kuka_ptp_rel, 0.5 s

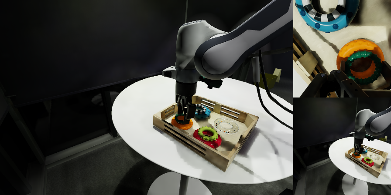R joints -5 36 25 -103 -21 133 -37, 623 201 41, -1 0 -100, -93 36 1, 63. Camera 279 551 396, 77 -42 -48, -49 -87 -4

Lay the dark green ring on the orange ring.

PTP_REL {A1 0.11, A2 0.19, A3 -0.11, A4 0.12, A5 -0.04, A6 0.10, A7 0.03}
GRIP(23.3)
